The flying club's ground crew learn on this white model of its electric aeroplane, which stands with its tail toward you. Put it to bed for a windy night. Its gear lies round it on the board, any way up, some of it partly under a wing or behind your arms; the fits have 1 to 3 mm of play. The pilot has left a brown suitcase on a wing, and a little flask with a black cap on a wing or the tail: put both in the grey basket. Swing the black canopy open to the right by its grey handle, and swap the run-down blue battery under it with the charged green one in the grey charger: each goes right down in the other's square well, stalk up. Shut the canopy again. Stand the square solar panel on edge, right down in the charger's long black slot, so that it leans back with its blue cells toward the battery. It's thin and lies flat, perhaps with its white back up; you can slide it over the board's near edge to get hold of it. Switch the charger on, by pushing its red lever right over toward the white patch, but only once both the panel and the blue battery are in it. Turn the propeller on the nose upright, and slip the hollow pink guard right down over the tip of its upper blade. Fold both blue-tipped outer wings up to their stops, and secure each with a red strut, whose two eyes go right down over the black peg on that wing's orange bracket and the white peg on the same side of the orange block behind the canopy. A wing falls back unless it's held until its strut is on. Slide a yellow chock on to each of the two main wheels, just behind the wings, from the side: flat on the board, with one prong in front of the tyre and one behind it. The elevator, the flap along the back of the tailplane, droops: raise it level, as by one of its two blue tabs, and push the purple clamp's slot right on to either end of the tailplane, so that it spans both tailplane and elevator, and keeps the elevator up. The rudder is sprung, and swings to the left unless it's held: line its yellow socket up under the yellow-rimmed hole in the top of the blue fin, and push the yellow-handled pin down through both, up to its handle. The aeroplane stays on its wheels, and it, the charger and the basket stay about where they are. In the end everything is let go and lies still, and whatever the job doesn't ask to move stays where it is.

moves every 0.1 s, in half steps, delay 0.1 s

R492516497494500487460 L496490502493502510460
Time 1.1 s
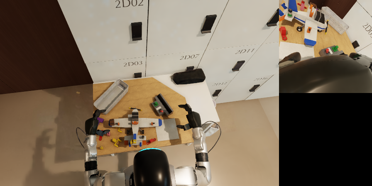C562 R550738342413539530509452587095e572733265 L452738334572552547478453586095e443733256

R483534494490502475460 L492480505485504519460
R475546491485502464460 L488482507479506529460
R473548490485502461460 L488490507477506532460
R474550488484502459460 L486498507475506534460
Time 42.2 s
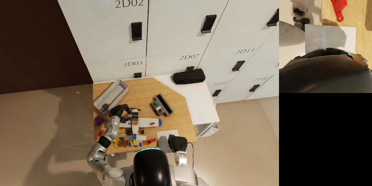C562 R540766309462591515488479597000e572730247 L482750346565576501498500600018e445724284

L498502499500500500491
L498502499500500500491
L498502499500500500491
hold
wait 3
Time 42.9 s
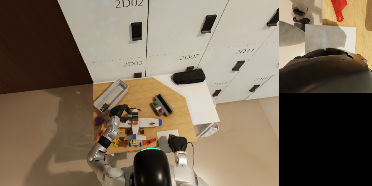C562 R540766309462591515488479597000e572730247 L482750346565576502498500600013e445724284

L507486500
L514472500
L526462500
L537454502
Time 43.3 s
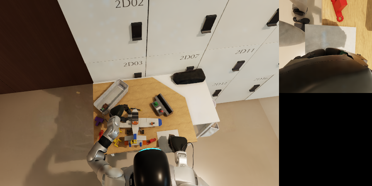C562 R540766309462591515488479597000e572730247 L482749346564577501496501600013e445723285

L548456503
L556460503504504498491
L561468502504504498490
L559476500
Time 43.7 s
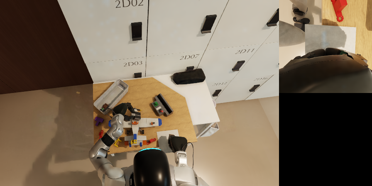C562 R540766309462591515488479597000e572730247 L488744346564577502495501600014e448722289

L543486499
L539492499501506498490
L542496498502506497490
L542498498
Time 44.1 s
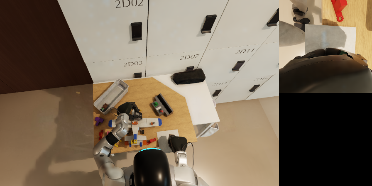C562 R540766309462591515488479597000e572730247 L494742347563577503495500600014e451722291

L533498497
L528500497
L528502497
L528504497
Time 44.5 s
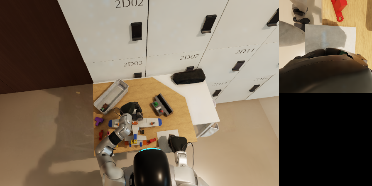C562 R540766309462591515488479597000e572730247 L497742347564577504495499600014e454723292

L528504497
L527506496
L521504497
L515502495
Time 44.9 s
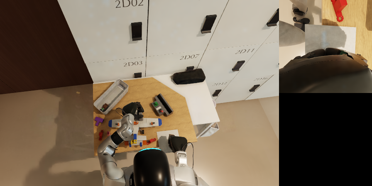C562 R540766309462591515488479597000e572730247 L500743347564577504495499600014e456724293

L512500496
L512498496
L512498496
L512498496
L509498497
L507498497
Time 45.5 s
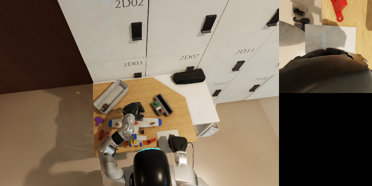C562 R540766309462591515488479597000e572730247 L501743347564577504496499600014e457724293

L507498497
L507498497
L507498497498502499521
L504498498498502499521
L503498499500502500516
L496498502502498501510
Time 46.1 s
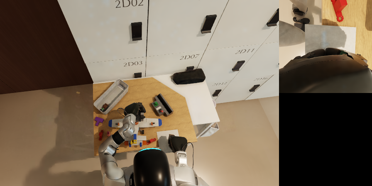C562 R540766309462591515488479597000e572730247 L503743346565576500498501600020e457724293

L491498506503496502507
L491498506502496501506
L494498506502498501505
L495498504502498501505
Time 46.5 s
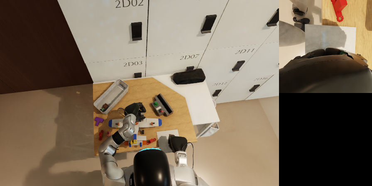C562 R540766309462591515488479597000e572730247 L503743346565576500498501600024e457723294

L488482504502498501505
L479464503502496501505
L465468503500506507514
L458484502500516512513
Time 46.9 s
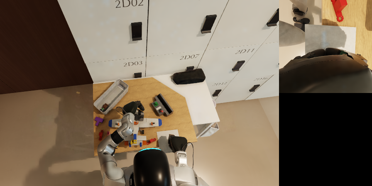C562 R540766309462591515488479597000e572730247 L500740347563577503497499600025e455722294

L460506500499522516511
L472520499498522513508
L479522499498520511507
L482518502499516509506
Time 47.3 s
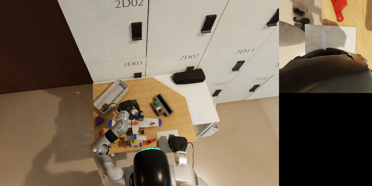C562 R540766309462591515488479597000e572730247 L493740347557582496508499600032e449717293

L487512501500510507505
L489510502501506506505
L487508501501506506505
L483510504500508507500
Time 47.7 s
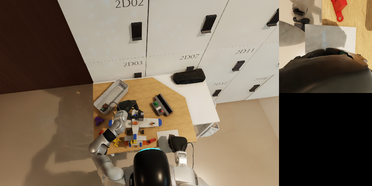C562 R540766309462591515488479597000e572730247 L491742347553584493515499599033e448717293

L483512501498508506500
L484512502498508506500
L489506502499506504500
L492504502
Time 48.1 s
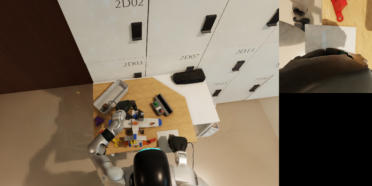C562 R540766309462591515488479597000e572730247 L489744347550586490520500598034e447716292

L494500501
L496500502
hold
L496500502
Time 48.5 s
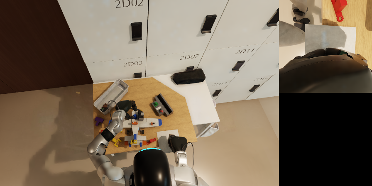C562 R540766309462591515488479597000e572730247 L489744347549586489521500598034e446716292

hold
hold
L501510498503498499500
L504520498
L507526497501496498500
